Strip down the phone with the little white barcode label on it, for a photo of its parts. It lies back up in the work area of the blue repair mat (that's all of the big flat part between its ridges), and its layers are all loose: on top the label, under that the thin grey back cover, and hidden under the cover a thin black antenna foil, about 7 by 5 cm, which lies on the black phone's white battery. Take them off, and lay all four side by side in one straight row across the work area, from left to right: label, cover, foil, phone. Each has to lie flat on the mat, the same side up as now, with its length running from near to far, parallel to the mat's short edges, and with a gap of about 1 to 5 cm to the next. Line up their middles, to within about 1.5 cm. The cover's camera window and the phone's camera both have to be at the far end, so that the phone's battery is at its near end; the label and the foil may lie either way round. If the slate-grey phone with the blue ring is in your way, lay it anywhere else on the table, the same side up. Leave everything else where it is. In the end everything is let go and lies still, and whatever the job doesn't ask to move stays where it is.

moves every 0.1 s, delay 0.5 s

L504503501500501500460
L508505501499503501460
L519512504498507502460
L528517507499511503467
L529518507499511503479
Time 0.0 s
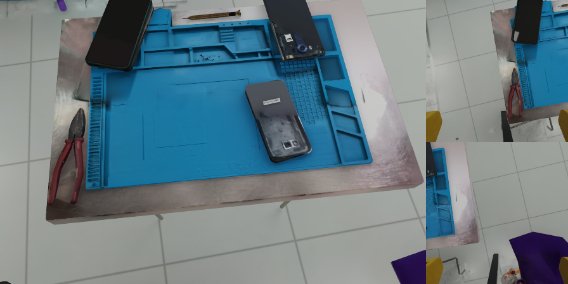C567 R607566307502589546600501494094 L435568314501588547600500499094

L529518505498511503494
L531517506499511503500
L534520507498512503500
L522515506499508502500
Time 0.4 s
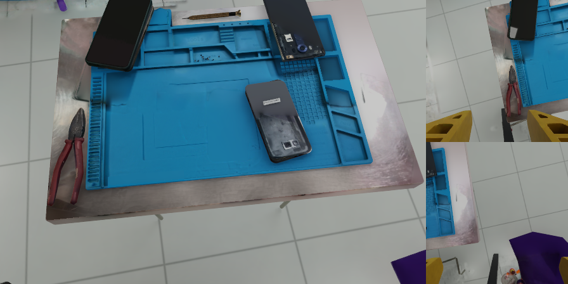C567 R607566307502589546600501494094 L439571314503589545600500493035

L522516507498508503500
L526518508498509503500
L534522509498512503500
L523517506498508503500
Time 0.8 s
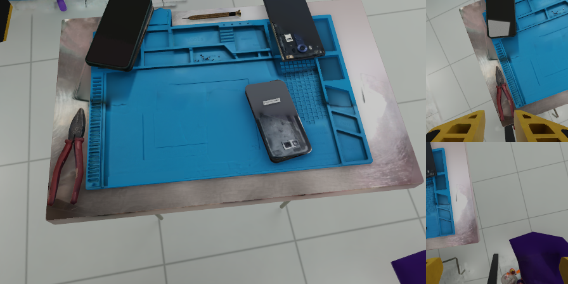C567 R607566307502589546600501494094 L450578315508591542597502477022

L523517505498508503500
L527517507499510503500
L534523508498513503500
L523518506498509503500
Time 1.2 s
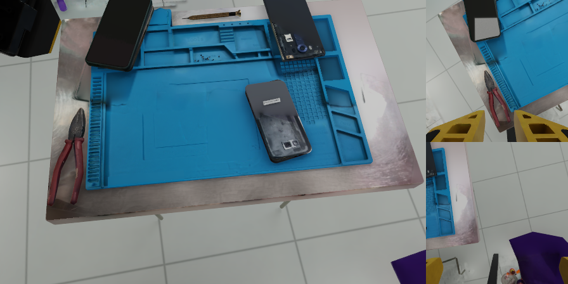C567 R607566307502589546600501494094 L459584316510592538594504466022

L523517506498510503500
L527517508499512503500
L535522509499515503500
L525515507499511503500
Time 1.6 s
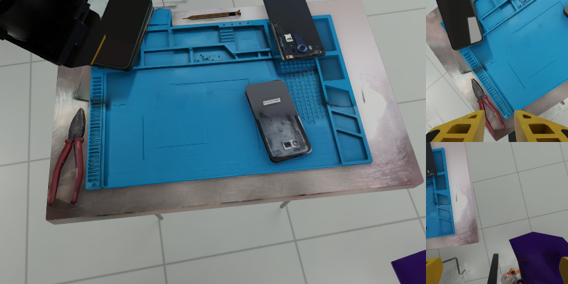C567 R607566307502589546600501494094 L468590318512593534589505455022

L525514507499511503500
L530514509500513502500
L538516512500515502500
L529507512502512501500
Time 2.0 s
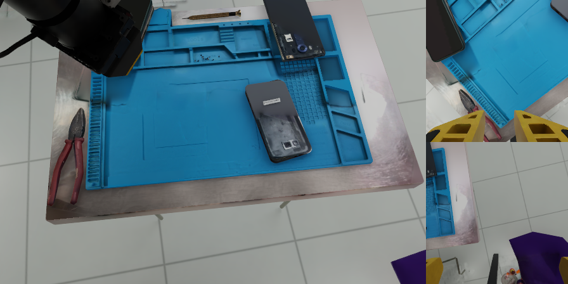C567 R607566307502589546600501494094 L477597319513595529584505446022

L529505513502512500500
L533505514503513500500
L541511515502516500500
L531508511501512500500
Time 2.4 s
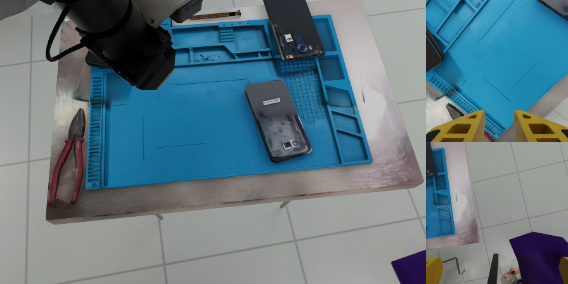C567 R607566307502589546600501494094 L485605319512597522576505436022

L531508512501512500500
L535508513501514499500
L542513513500516499500
L533510508500513499500
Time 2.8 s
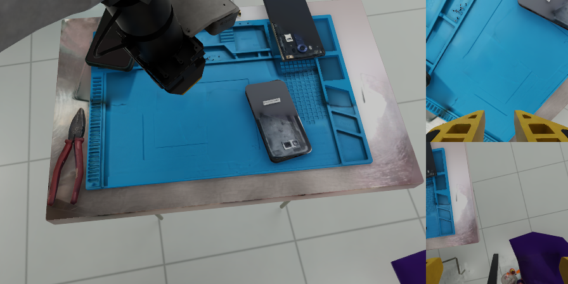C567 R607566307502589546600501494094 L495612321512598517566505425022

L532510508500513499500
L536509510500514499500
L541512511499516499500
L532511506498513499500
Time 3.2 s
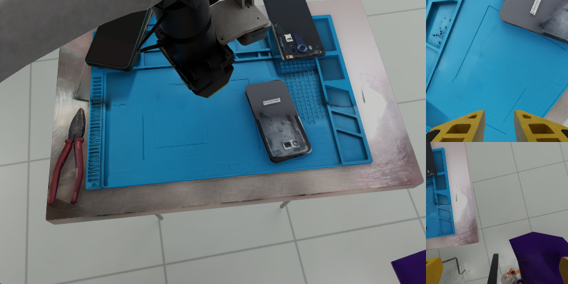C567 R607566307502589546600501494094 L503618323511598514557505418022

L528509505499512499500
L526505506500511498500
L527505507500510498500
L525506504499509499500
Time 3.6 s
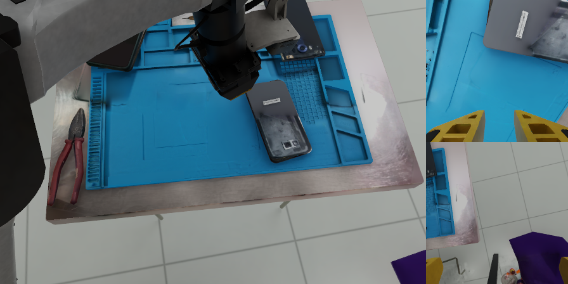C567 R607566307502589546600501494094 L511623325511599511548504412022

L522505504499508498500
L519503504500507498500
L517501503500506498500
L514499502501505497500
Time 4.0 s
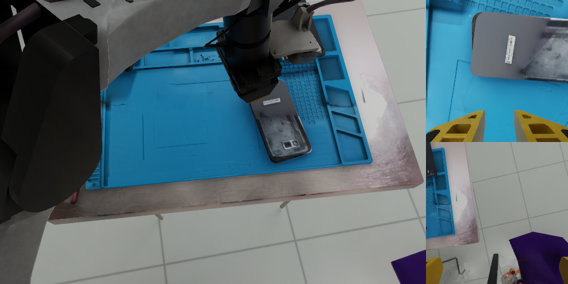C567 R607566307502589546600501494094 L518628327510599507539503408022

L514500502500505497500
L513501501500505498500
L515502503500506498500
L514501501500505498500
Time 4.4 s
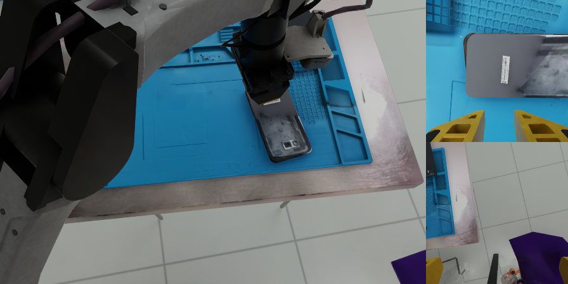C567 R607566307502589546600501494094 L522630328509599505533502406022

L512499501500504498500
L510498501500503498500
L509497501500503497500
L508498501500503497500
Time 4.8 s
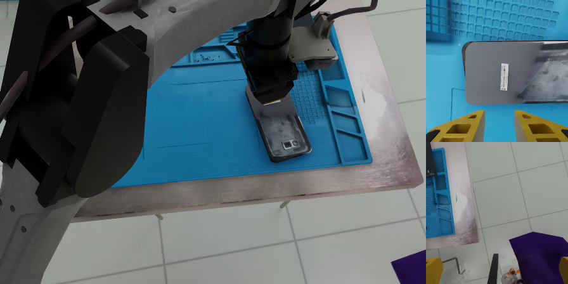C567 R607566307502589546600501494094 L524632328509599504530501405022

L508498500500503498500
L506499500
L505499500
L502500500
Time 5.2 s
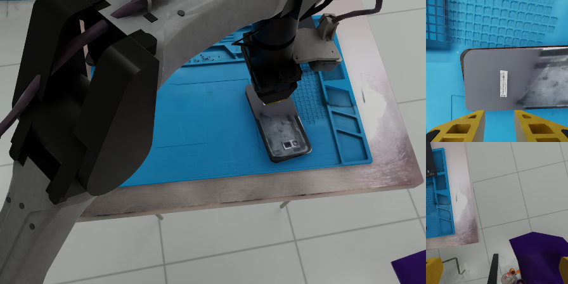C567 R607566307502589546600501494094 L525632328509599504529501404022

hold
hold
hold
L500502500
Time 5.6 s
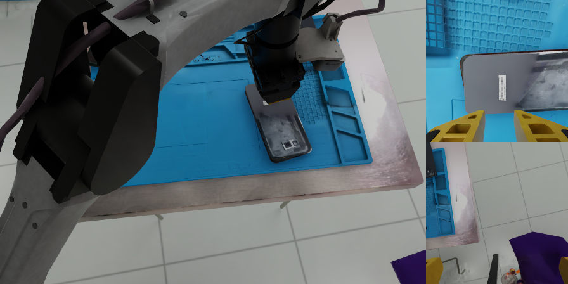C567 R607566307502589546600501494094 L526632328510599504527501404022

L501504498
L500512498
L500518498
L498520496
L496519494
L496518495
L496519495
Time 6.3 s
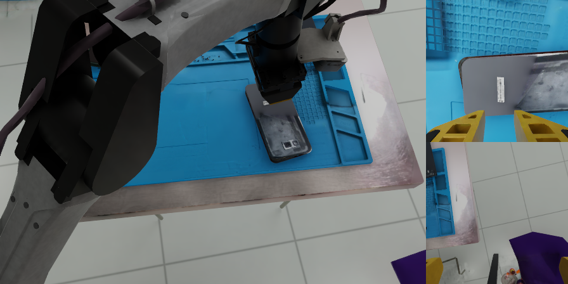C567 R607566307502589546600501494094 L527632328511599504526501403022

L496517495
L496518495
L496517495
L496517495
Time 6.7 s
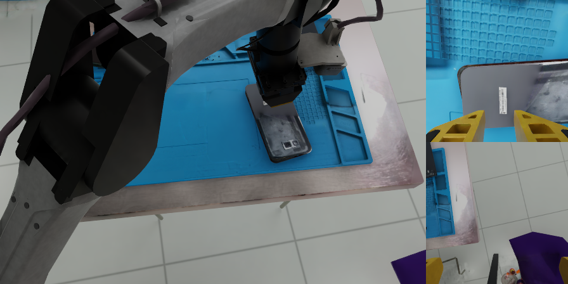C567 R607566307502589546600501494094 L528636329512599505526502403022

L496514495
L495512495
L496510495
L496510495
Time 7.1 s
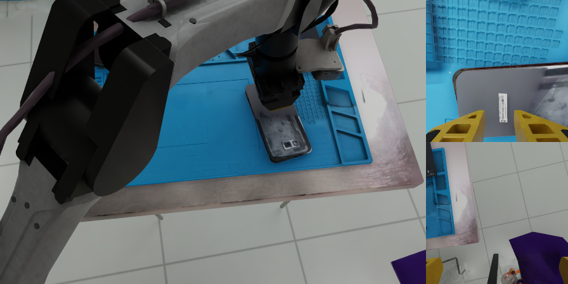C567 R607566307502589546600501494094 L528638329512599505526502403022

L496509495
L496509495
L497506497
L498504498
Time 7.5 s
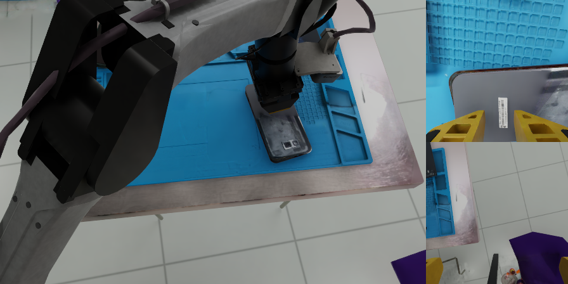C567 R607566307502589546600501494094 L528639329512599505526502403022

L498504498
L498503498
L498503498
L498503498
L498503498
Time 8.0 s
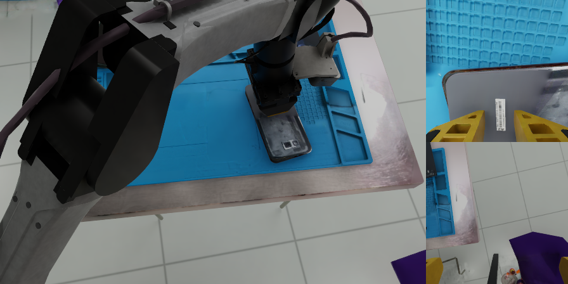C567 R607566307502589546600501494094 L527641328511599504526501403022

L498503498
L498503498
L498503498
L498503498
L498502498
L498501498
L498501498499500501495
L498501498499500501495
L498501498499500500494
L499501498499500500494
L498501497499500501494
L498501497499500501495
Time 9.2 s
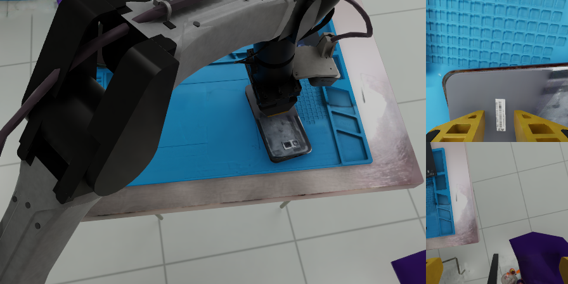C567 R607566307502589546600501494094 L527641328511599504526501403020

L498501497499500501495
L498501498499500501495
L498501498499500500495
L499501498499500500495
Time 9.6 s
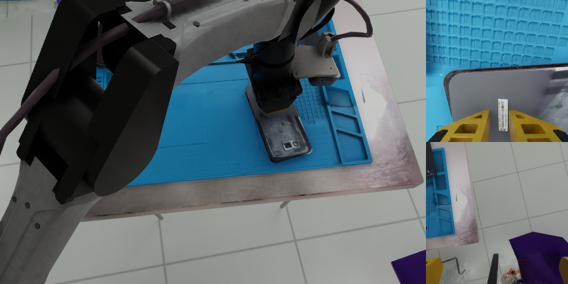C567 R607566307502589546600501494094 L527641328512599505526502403012

L498501498
L499501498
L499497498500500500507
L500494499
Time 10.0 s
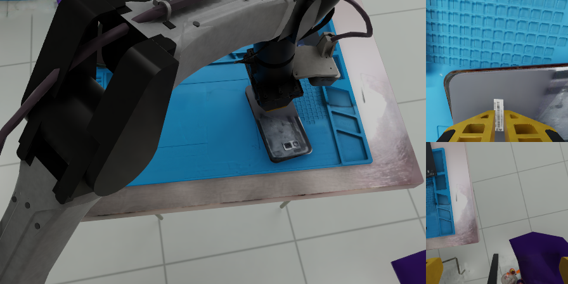C567 R607566307502589546600501494094 L527641328512599505526502403005

L501481501502500497500
L504468504505500495500
L504459504506500493500
L505450507508499491500
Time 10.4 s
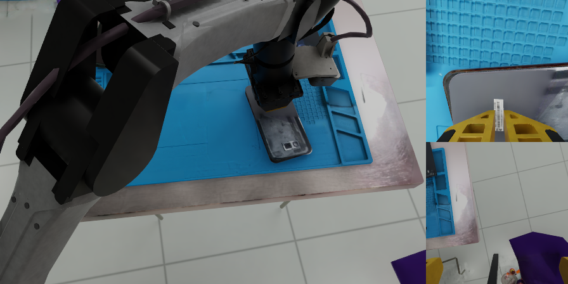C567 R607566307502589546600501494094 L527641328512599505526501403005

L498450508508493491500
L489455508508487491500
L478465507507481492500
L469471508506476492500
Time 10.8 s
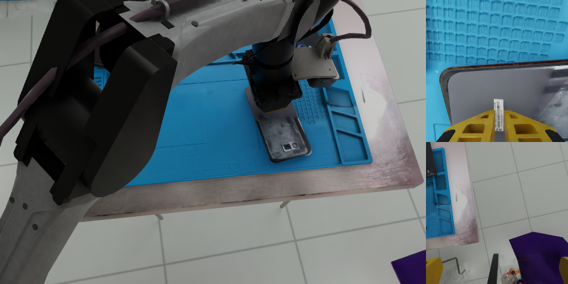C567 R607566307502589546600501494094 L527641327511599504526501403005

L463472510506473493500
L462471512507471493500
L464471512508471493500
L464472511508471494500
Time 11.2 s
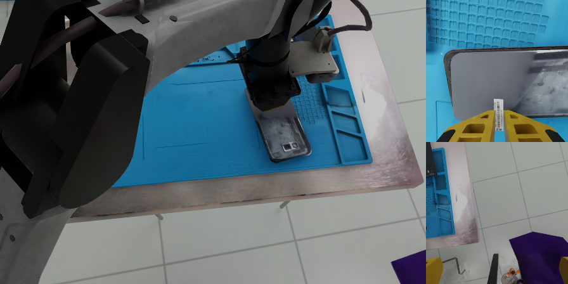C567 R607566307502589546600501494094 L524635325514599506531501405005

L462473511507471494500
L462474512507471495500
L462475513508471495500
L462475513508471495500
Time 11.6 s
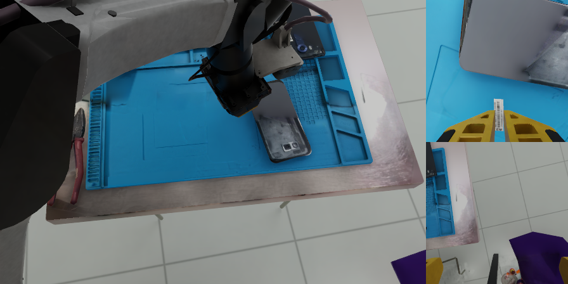C567 R607566307502589546600501494094 L513634323515598509554500416005

L461476512508470495500
L461476513508470495500
L461477513508471496500
L461478512508471496500
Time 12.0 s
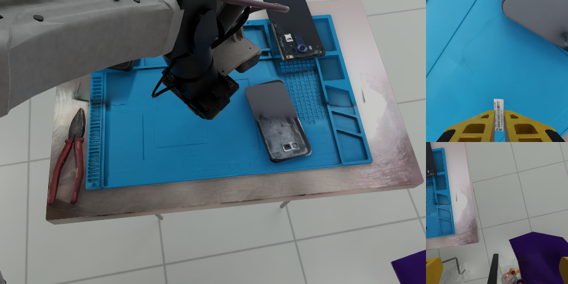C567 R607566307502589546600501494094 L500633321513598514577498436005

L460478512509471496500
L459479512509471496500
L459479512508471497500
L459479512508472497500
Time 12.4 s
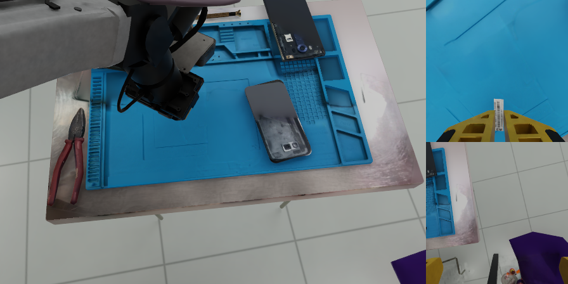C567 R607566307502589546600501494094 L488632321511598517592497460005

L466484511507476499500
L472489510506481500500
L482500509503488502500
L487506508501492503500
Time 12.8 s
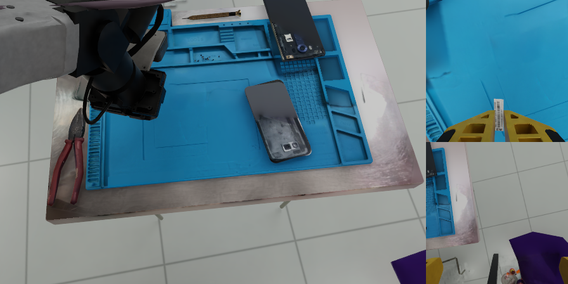C567 R607566307502589546600501494094 L477632320508598520599495484005

L491508509500495504500
L491511508499496504500
L492508509500497504500
L493505510501498503500
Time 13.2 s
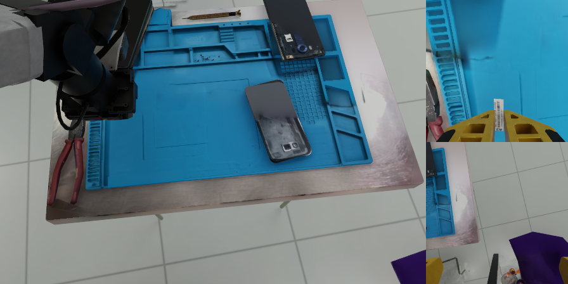C567 R607566307502589546600501494094 L468633320504598519600495507005

L493502511502498503500
L493501511502498503500
L494501512502498503500
L494499513503498503500
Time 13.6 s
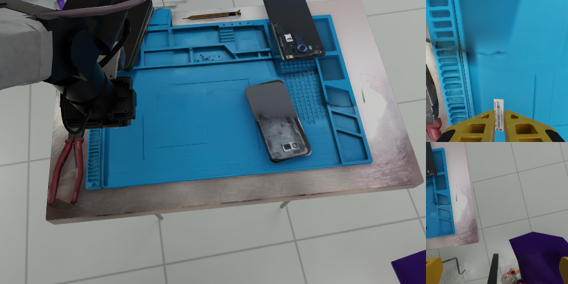C567 R607566307502589546600501494094 L467638318501599514600498509005

L494498513504498503500
L494497514504498503500
L495496514504498502500
L495495514504498502500
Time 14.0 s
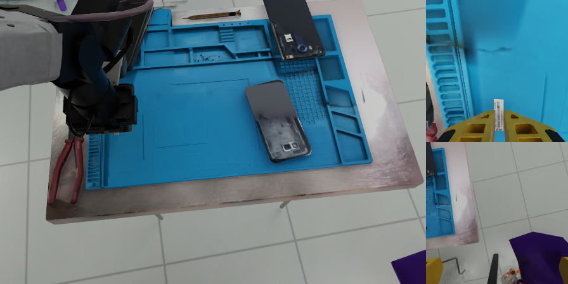C567 R607566307502589546600501494094 L466642317499600509600500509005

L495493515505498502500
L496493515505498502500
L496493515505498502500
L495493515505498502500
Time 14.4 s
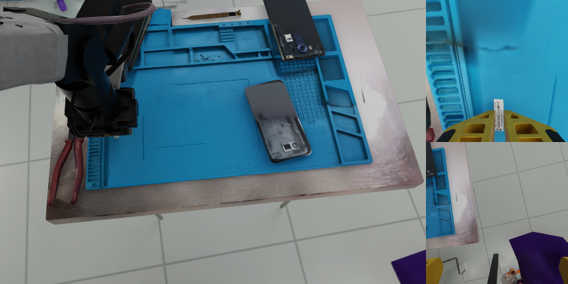C567 R607566307502589546600501494094 L466644316498600507600501510005

L496493515505499502500
L496493514505499502500
L498493511504499501500
L501495506
L502496503
L502498501
L502498501
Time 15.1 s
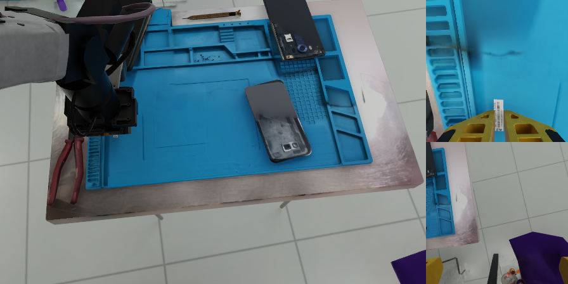C567 R607566307502589546600501494094 L465644318496600508599503511005

L502498501
L502498501
L501498500
hold
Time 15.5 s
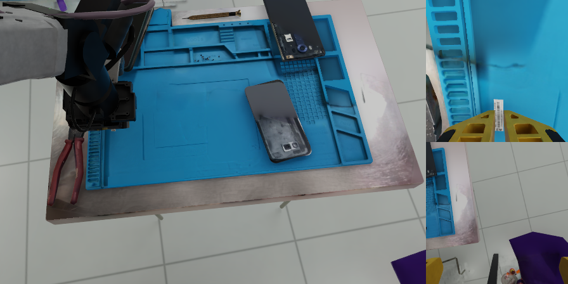C567 R607566307502589546600501494094 L464643320495599511599504511005

hold
hold
L501499500500500499514
L501499500500500499511
L501499500500500499505
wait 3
L500495501502500500500
L500491502503500499500
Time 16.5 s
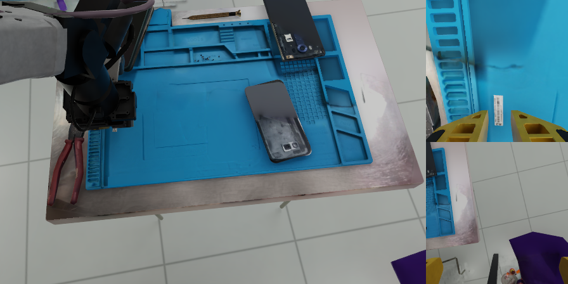C567 R607566307502589546600501494094 L464643320496599511599503511017

L502482505506504499500
L503476506508507498500
L504480505507514500500
L505486503504519502500
L519495500500523505500
L533499499497525506500
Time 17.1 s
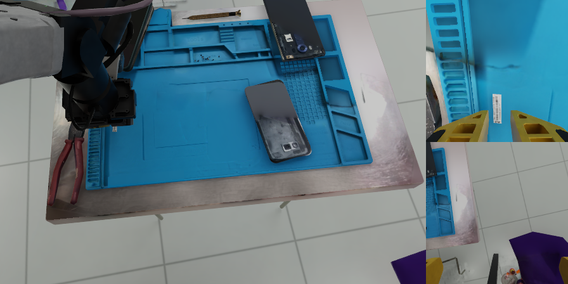C567 R607566307502589546600501494094 L465641321497599513599502512016

L532502499497521505500
L533509497495518505540
L534512494493517506540
L542511496493518506540
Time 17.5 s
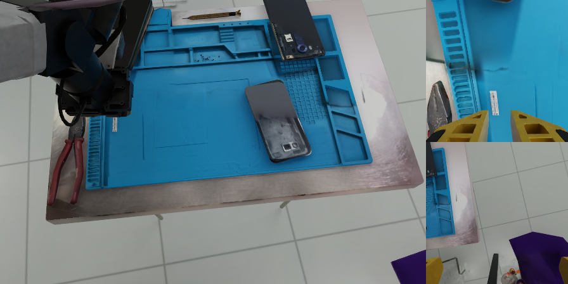C567 R607566307502589546600501494094 L466634323499598521600500501016

L531510496495514505538
L530510497495513505527
L532511495494514506509
L541512497494517506500
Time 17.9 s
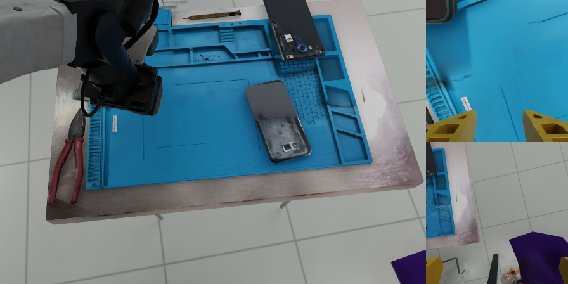C567 R607566307502589546600501494094 L476632323502598520598502481046

L530512495495514506500
L530512496495514505500
L533511496494515505500
L541513496494517505500
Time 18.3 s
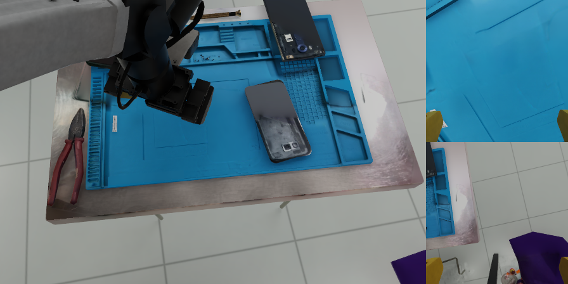C567 R607566307502589546600501494094 L488632322502599516595504468092

L531514494494514505500
L531514494494514505500
L534513494494515505500
L540514496494517504500
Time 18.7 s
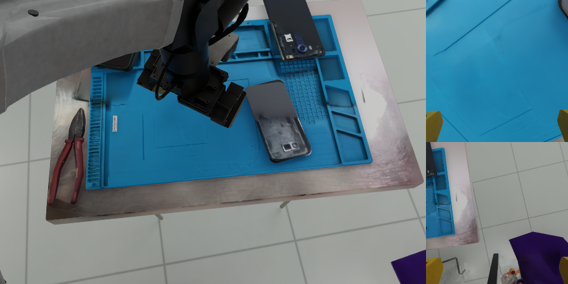C567 R607566307502589546600501494094 L500631323501599512588505454093

L532515493494515503500
L528515493494514503500
L524515493494513503500
L524515494495513503500
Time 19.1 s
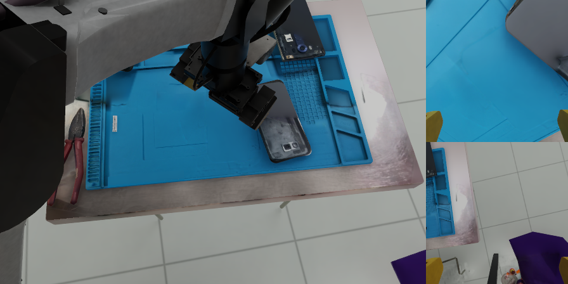C567 R607566307502589546600501494094 L509631323499600509582506444093

L522517492495512503500
L517517491495511504500
L514517492495509504500
L511517492495508504500
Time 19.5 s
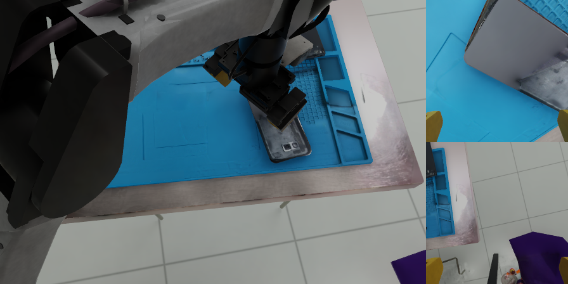C567 R607566307502589546600501494094 L520631323500600507574505433093

L508517492496507503500
L508517492496511503500
L509517491496515504500
L510517491496518504500
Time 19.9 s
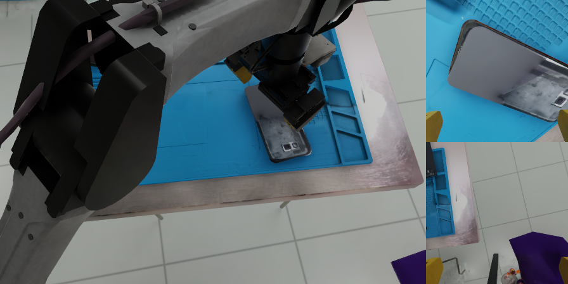C567 R607566307502589546600501494094 L526631323500600505568504427093

L509519491496516504500
L505519491496525504500
L502518491496535504500
L501517491496549504500
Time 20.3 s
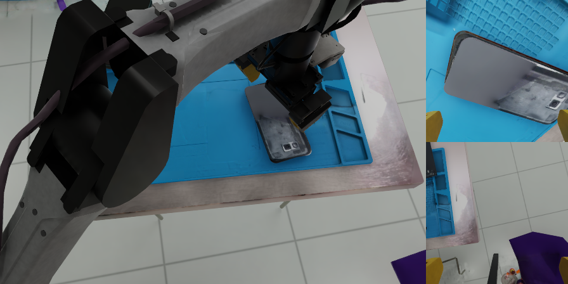C567 R607566307502589546600501494094 L529631323500600505564503423093

L501517491497559505500
L501517492497568505500
L501518492497573505500
L501518491497576505500
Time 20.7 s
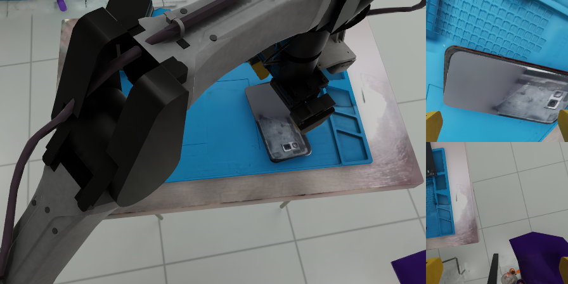C567 R607566307502589546600501494094 L530631323501600505550504413093

L501519491497577505500
L501519491497572505500
L501519491497566505500
L501519491497557505500
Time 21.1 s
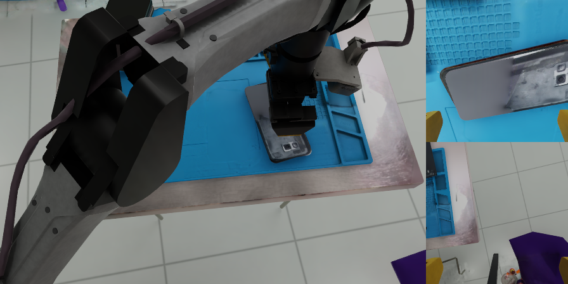C567 R607566307502589546600501494094 L529631323502600505499505400093

L500519490497549504500
L500518490496538504500
L499519489496529505500
L499518489496519505500
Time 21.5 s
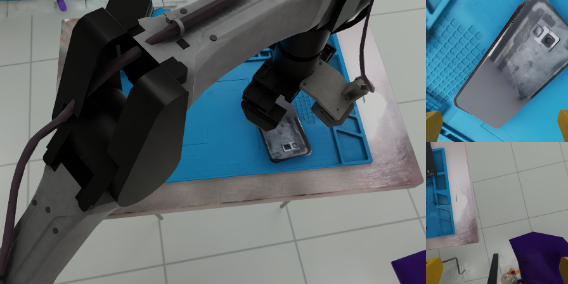C567 R607566307502589546600501494094 L528631325503600504430505429093

L499518490496512504500
L499518490495508504500
L499518489495506504500
L500518490496504504500
